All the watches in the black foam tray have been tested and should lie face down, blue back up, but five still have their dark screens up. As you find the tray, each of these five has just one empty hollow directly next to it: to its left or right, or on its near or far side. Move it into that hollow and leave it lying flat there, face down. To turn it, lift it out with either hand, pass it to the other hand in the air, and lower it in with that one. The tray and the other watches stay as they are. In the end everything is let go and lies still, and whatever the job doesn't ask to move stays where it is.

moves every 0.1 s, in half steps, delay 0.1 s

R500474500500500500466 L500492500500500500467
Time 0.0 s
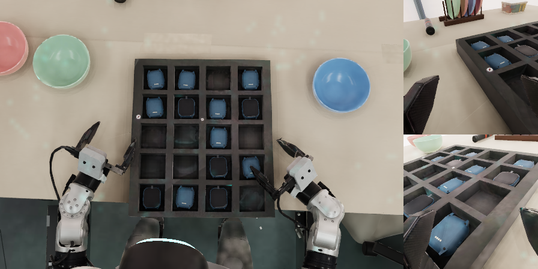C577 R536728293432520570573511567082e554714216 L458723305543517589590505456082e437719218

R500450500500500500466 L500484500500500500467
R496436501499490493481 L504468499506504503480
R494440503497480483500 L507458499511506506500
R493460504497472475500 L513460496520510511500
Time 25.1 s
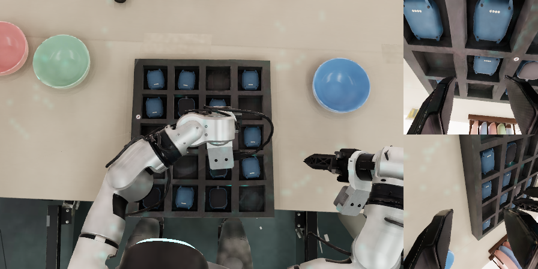C577 R558710283444581517419442509048e567664243 L512723312506593535400506500048e470684274

L452500520496504504500e467482510
L441502525496502504500e463480511
L456502518
L472508511497502500500
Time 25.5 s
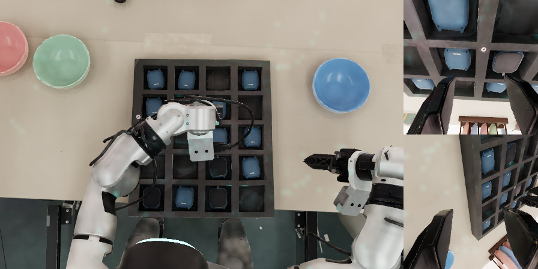C577 R558710283444581517419442509048e567664243 L502724315502594533400502501048e465682276

L476512513
L475514514497500500500
L477512514
L482508513
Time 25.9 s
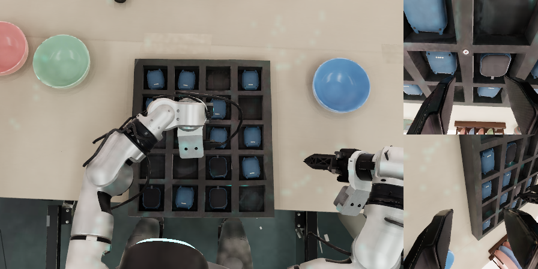C577 R558710283444581517419442509048e567664243 L499727316502595531400501502048e463682276

L487504510501498499500
L486504511
L487504510500498500500
L486504511
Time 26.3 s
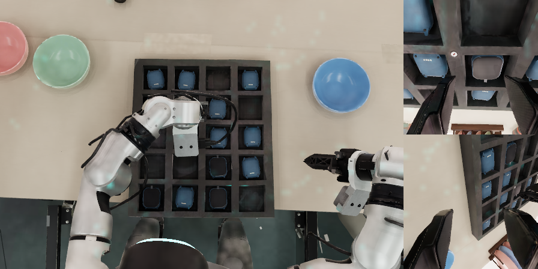C577 R558710283444581517419442509048e567664243 L496729317501595530400500502048e462683276

L487502510
L494496508
L496496507
L500496506
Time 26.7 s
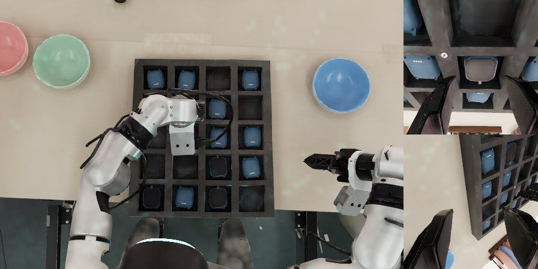C577 R558710283444581517419442509048e567664243 L495730318500595530400500502048e462683276

L500494506
L500494506
L501494504
L501494504
L501494504
L501496504
L500496503
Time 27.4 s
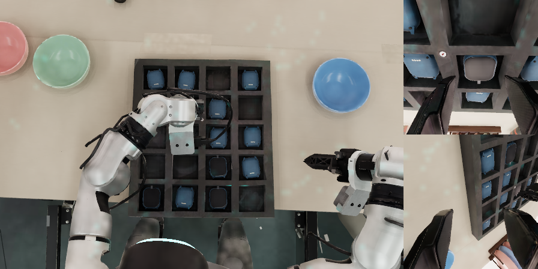C577 R558710283444581517419442509048e567664243 L494730318501595530400501502048e462682276

hold
hold
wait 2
L500504500500502500495
L499510501501504501495
